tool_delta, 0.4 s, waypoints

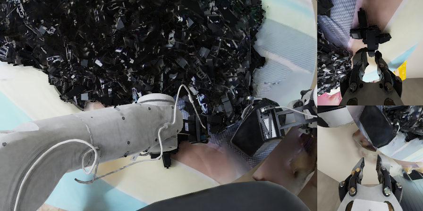R 318 784 178, 0 100 0, -16 0 99, 35. L -8 909 145, -1 100 1, 4 1 -100, 18. Camera 968, 0 97 26, 100 0 0

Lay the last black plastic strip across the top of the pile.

R500500500500500500501 L508501500500501486482
